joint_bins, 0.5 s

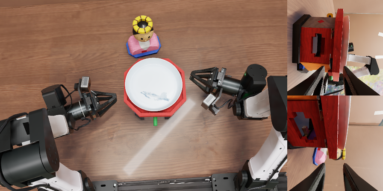R joints -5 115 30 72 -74 -104, 346 -119 108, 39 92 -4, 1 4 100, 29. L joints 14 101 26 26 83 -41, 286 150 103, 32 -94 -7, 4 -6 100, 30. Camera 30 52 850, 33 0 -94, -6 -100 -2

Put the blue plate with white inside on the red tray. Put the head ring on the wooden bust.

128 127 128 128 128 128 81 128 129 128 131 129 126 83
